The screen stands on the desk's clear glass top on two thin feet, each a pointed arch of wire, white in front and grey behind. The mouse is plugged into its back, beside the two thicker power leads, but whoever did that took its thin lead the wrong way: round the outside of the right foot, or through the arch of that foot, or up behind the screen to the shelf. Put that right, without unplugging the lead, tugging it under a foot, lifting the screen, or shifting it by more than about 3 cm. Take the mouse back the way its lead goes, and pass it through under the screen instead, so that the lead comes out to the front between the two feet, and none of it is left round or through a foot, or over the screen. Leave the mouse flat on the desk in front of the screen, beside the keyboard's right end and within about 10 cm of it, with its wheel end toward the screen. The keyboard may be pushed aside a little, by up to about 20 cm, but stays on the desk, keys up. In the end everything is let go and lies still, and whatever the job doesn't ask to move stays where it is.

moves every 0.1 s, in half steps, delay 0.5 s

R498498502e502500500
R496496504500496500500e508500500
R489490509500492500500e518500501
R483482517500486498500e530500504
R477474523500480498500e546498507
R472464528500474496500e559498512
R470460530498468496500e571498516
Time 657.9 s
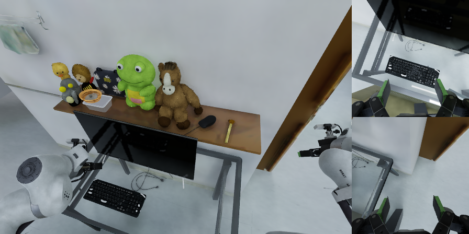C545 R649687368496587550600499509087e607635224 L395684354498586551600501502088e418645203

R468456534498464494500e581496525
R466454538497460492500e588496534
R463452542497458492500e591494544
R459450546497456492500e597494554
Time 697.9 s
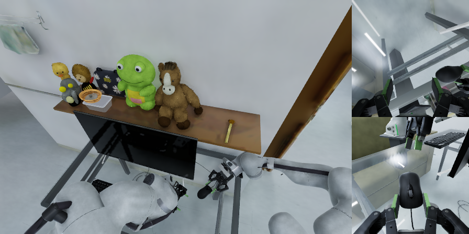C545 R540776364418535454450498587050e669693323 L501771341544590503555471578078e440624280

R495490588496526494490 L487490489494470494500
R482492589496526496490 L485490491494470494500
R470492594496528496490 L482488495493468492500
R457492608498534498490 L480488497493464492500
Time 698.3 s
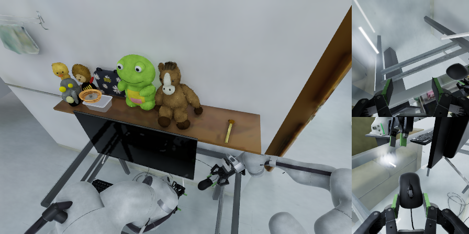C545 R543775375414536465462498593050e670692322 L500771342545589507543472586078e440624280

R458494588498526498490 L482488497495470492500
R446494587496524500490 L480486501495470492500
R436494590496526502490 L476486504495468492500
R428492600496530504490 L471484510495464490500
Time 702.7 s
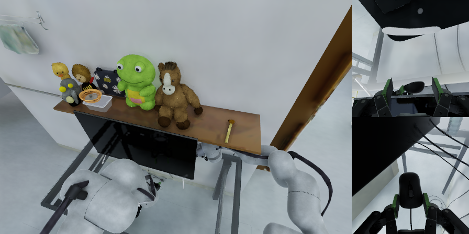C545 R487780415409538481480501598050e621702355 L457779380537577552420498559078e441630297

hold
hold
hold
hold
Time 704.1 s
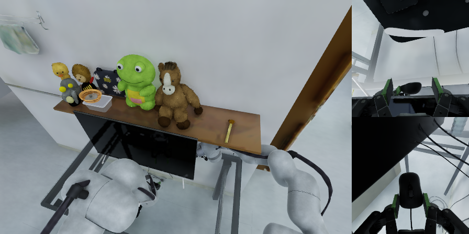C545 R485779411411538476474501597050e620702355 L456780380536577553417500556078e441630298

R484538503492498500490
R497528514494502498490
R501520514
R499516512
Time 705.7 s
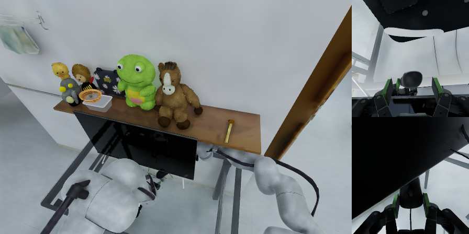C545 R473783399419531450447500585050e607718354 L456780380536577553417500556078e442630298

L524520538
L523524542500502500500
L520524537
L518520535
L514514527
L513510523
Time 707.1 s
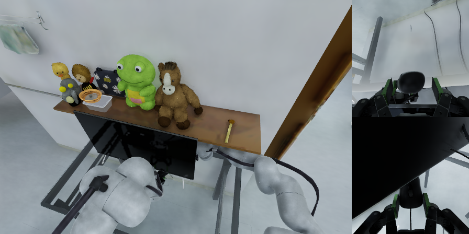C545 R474783399420532450447500585050e607717355 L463784391536576554418499557078e449637303

hold
hold
hold
hold
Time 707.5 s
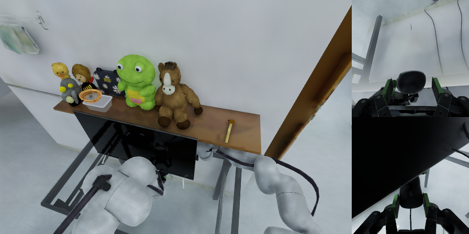C545 R474784399420533450447500585050e607717355 L464785393536576554417499556078e450638304

hold
hold
hold
hold
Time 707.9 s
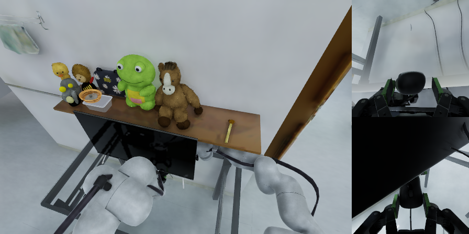C545 R474784399420533450447500585050e607717355 L464785393536576554418499557078e450639304

R500498500500500502521 L502498498500500500460
R500498502500500502521 L502498498500500500460
R500498502500500500521 L502498500500500500460
R498496502500500502514 L500498500500500500460
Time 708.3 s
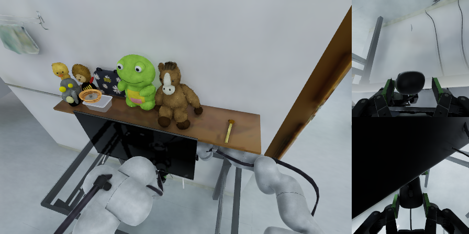C545 R474784399420533450447500585050e607717355 L464785393537577553418500557078e450639304

R496490504 L500498500500500500460
R496488504 L500498500500500500460
R496488504 L500498500500500500460
R496490504
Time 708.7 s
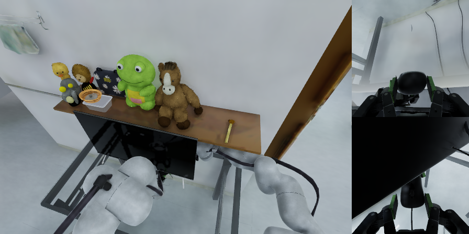C545 R474784399420533450447500585064e607717355 L464785393537577553418500557059e450639304

R498492502
R498496502
hold
hold
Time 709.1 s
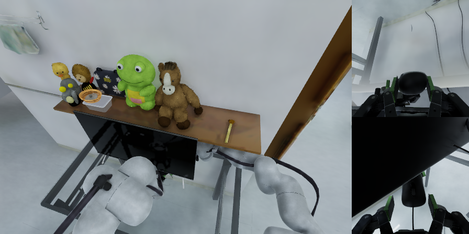C545 R474784399420533450447501585071e607717355 L464785393536577553418500557057e450639304

hold
hold
hold
hold
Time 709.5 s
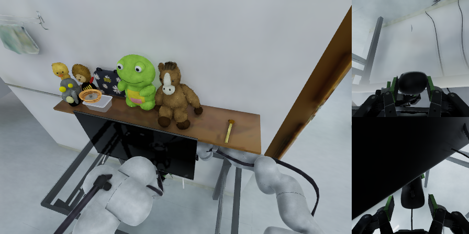C545 R474783399420533450447500585071e608717355 L464785393536577553418500557057e450639304

R516494525500514498500 L493492492
R531486550500528496500 L483484483
R535484550500528496500 L483484481
R543472549500534492500e566442504 L469482456496492502490
R543462551499540490500e566422504 L460482431492486503490
R543458551501544484500 L462482405484480507490
R545458547503542478500 L471482388480476507490
R538468526501532480500 L486482403484480505490
R528482506499518486500 L502486400482482503490
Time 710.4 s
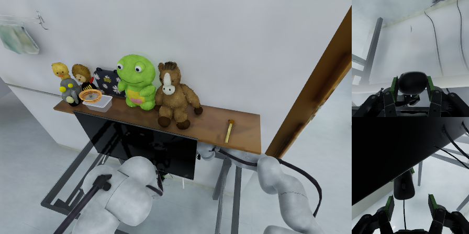C545 R476782407414533460457499590071e612716355 L463785393535577552418499557057e450638304

R516496493497508490500 L510490398478480505490
R510506493496504494500 L510492408478480503490
R506508494496504496500 L512494401476480504490
R504506496496504496500e498478502 L513496395474478506490e488482475
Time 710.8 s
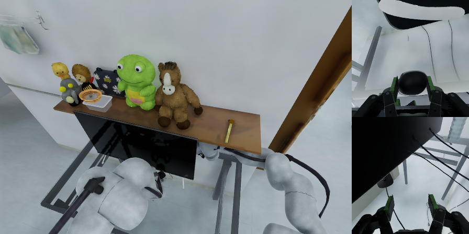C545 R481775418409536481478498598071e619708355 L457784383526583548413498550057e447635301

R502502498498504496500e496478502 L508498404476482504490e487484481
R504502498 L506498400474482506490
L505500394472480506490
L500498404476482504490
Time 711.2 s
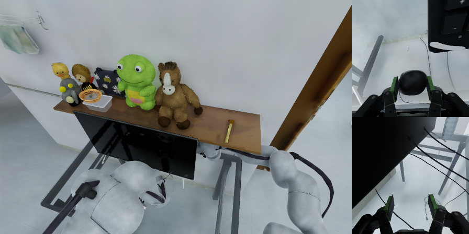C545 R483773418409539484482499598071e622703355 L458783371518589541409499542057e446632297

L489500413484486501490
L481502425492488500490
R496502502 L480504435496492500490
R496502502 L482504431500492498490
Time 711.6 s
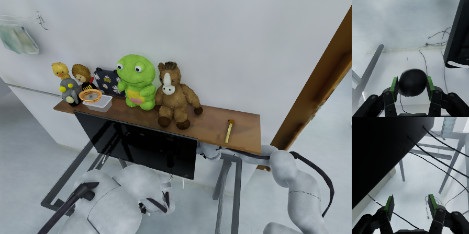C545 R484774418409539485484501599071e622702355 L460782360511594532406499533057e446631295

R496502502 L486506431504494494490
L488506433506494492490
L492504441502496492490
R500500504e494492502 L495504448502496492490
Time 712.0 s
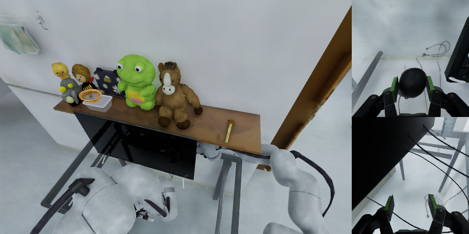C545 R484774417410541485484500599071e622700355 L460783350504597524403498524057e444630295

R500500504e494492502 L495504460502494492490
L490504467502494492490
L490506467502496492490
R498498504 L490508465504498494490e513498453
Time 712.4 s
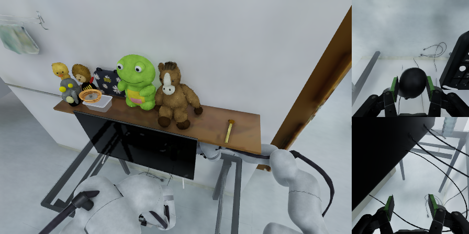C545 R484774417410541485484500599071e622700355 L457783344503596527402497522057e449630287

L490508467504498494490e517500449
L494508472
L496512476
L493512486
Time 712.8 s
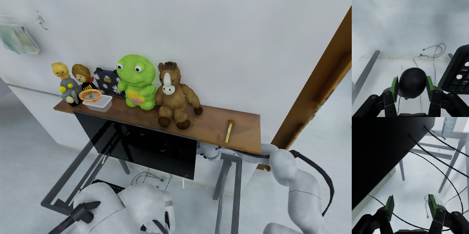C545 R484774417410540486484500599071e622699355 L457783339503596529402498519057e451629281

L490512495
L490510497
L490510497
L492510496
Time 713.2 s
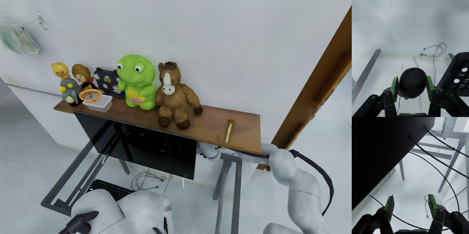C545 R484774417410541486484500599071e621699355 L457783336505595530402499518057e451628276

L494508494
L498504494
L502502496
hold
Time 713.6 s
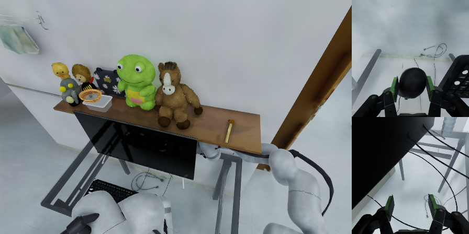C545 R484774418410541486484500599071e621699355 L456783336505595530402500518057e452629275

hold
hold
hold
L500500502500502500522
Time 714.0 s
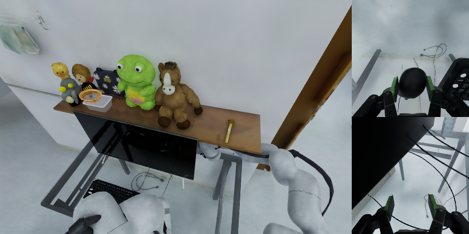C545 R484774418410541486484500599071e621699355 L455784335505595530402500518057e453629274

L500500502500502500522
L500500502500502500522
L500500502500502500514
hold
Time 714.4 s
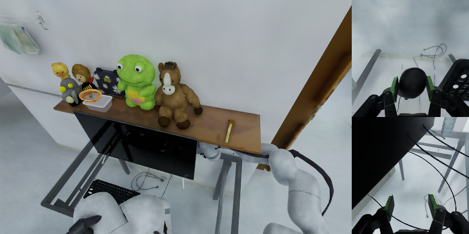C545 R484774418410541486484500599071e621699355 L455784335506595531402500517057e453629274

hold
hold
hold
hold
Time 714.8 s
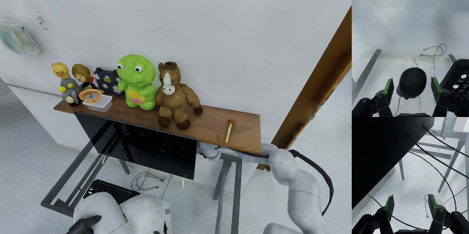C545 R484774418410541486484500599071e621699355 L455784335506595531402500518077e453629274

hold
hold
hold
L503468508
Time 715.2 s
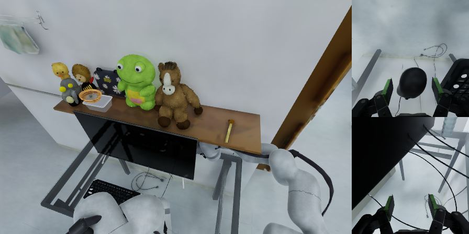C545 R484774417410541486484500599071e621699355 L456784335506595531402500518078e453629274

L509436517502502500500
L521412543506510498500
L542398565510516495500
L541420547506514492500
L531446522500510492500
L518470501498506496500
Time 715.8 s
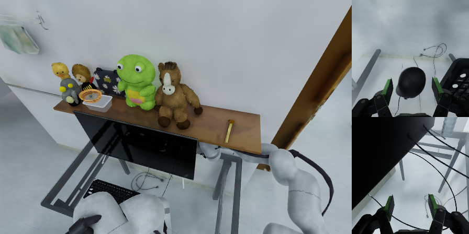C545 R484774418410541486484500599071e621699355 L455784336505595531402499518078e452629274

L510482493496506498500
L506484494
L506484494
L508486493
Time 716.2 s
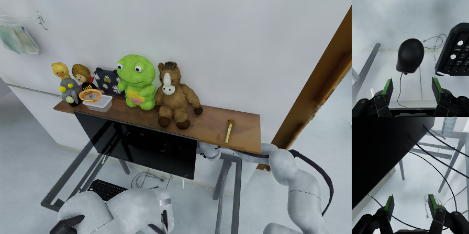C545 R484774418410541486484500599071e621699355 L458773345506593536403498522078e446625274

L508490493
L506494494
L502498496
L498504496
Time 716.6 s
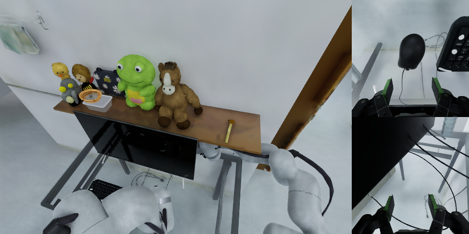C545 R484774418410541486484500599071e621699355 L458772345507593536403498525078e443624275

L494506498
L494506498
L496506500
L496504502
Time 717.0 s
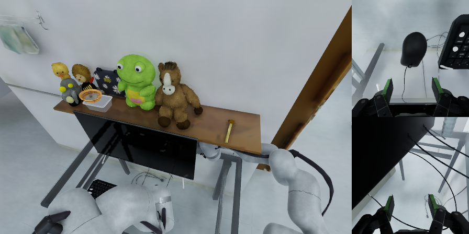C545 R484774418410541486484500599071e621699355 L460770345509593535403500526078e440623275

L498504502
L498504504
L498502504
L498502504
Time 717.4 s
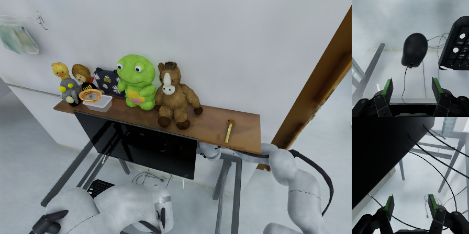C545 R484774418410541486484500599071e621699355 L460770344509594534403500525078e439623276

L498502504
L498502504
L498502504
L498502504
L498502504
L500502504
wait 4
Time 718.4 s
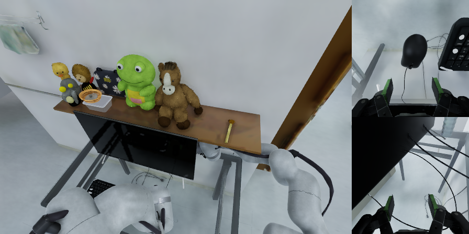C545 R484774418410541486484500599071e621699355 L460770344509594534403500525078e439623276

hold
hold
hold
hold
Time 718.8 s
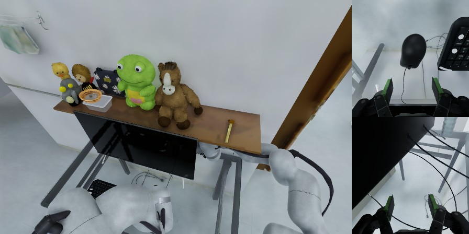C545 R484774418410541486484500599071e621699355 L459770344509594534403500525078e440623276

hold
hold
hold
hold
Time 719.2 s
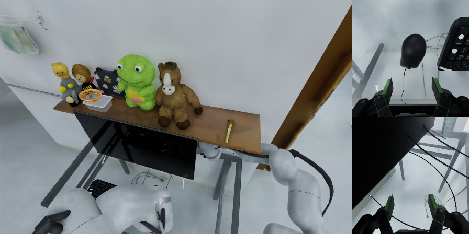C545 R484774418410541486484500599071e621699355 L459771344509594534403500525078e440623276

hold
hold
hold
hold
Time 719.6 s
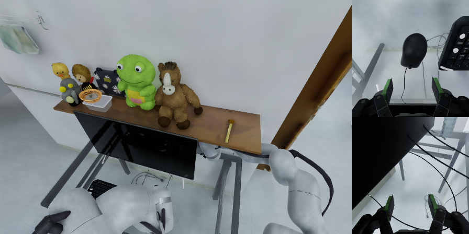C545 R484774418410541486484500599071e621699355 L460770345509593535403500525078e440623275

done
